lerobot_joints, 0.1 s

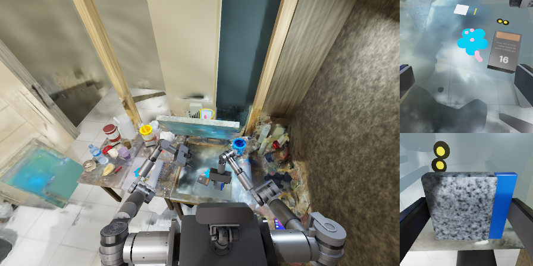R joints 149 -101 -121 -56 29 117 51, 434 -61 61, -13 3 -99, -24 -97 0, 59. L joints -134 -84 124 -72 -66 85 63, 582 134 148, -5 -68 -73, -99 14 -6, 78. Camera -93 53 1243, 66 2 -75, -1 -100 -3
{"right_j1.pos": 149.2, "right_j2.pos": -101.2, "right_j3.pos": -121.2, "right_j4.pos": -56.1, "right_j5.pos": 29.2, "right_j6.pos": 116.7, "right_j7.pos": 51.1, "right_grip.pos": 74, "left_j1.pos": -134.0, "left_j2.pos": -84.4, "left_j3.pos": 124.5, "left_j4.pos": -72.5, "left_j5.pos": -65.7, "left_j6.pos": 84.7, "left_j7.pos": 63.4, "left_grip.pos": 97}

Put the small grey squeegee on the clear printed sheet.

{"right_j1.pos": 149.7, "right_j2.pos": -101.3, "right_j3.pos": -122.4, "right_j4.pos": -55.4, "right_j5.pos": 30.1, "right_j6.pos": 116.2, "right_j7.pos": 50.7, "right_grip.pos": 60, "left_j1.pos": -134.0, "left_j2.pos": -84.6, "left_j3.pos": 124.7, "left_j4.pos": -72.5, "left_j5.pos": -65.7, "left_j6.pos": 84.7, "left_j7.pos": 63.4, "left_grip.pos": 98}
